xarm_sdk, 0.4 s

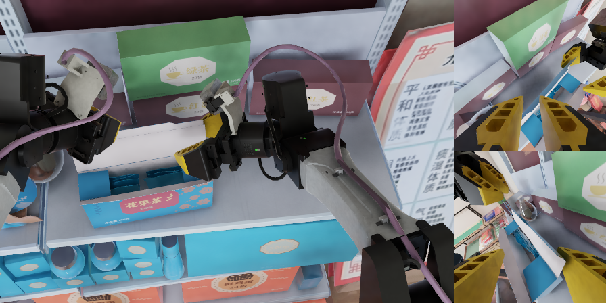R 436 -31 167, 28 89 -35, 83 -41 -39, 80. L 455 100 227, 56 -48 -68, -64 -77 1, 24. Camera 15 -4 856, 50 -11 -86, -14 -99 4
right.set_servo_cartesian([435.8, -31.1, 167.2, -132.4, -58.3, 20.6])
right.set_gripper_position(719)
left.set_servo_cartesian([455.5, 100.4, 227.0, 178.8, -47.4, -39.2])
left.set_gripper_position(212)

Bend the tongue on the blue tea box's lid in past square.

right.set_servo_cartesian([435.7, -30.9, 167.5, -132.4, -58.3, 20.6])
left.set_servo_cartesian([466.0, 91.2, 229.9, 179.0, -49.0, -39.3])
left.set_gripper_position(63)
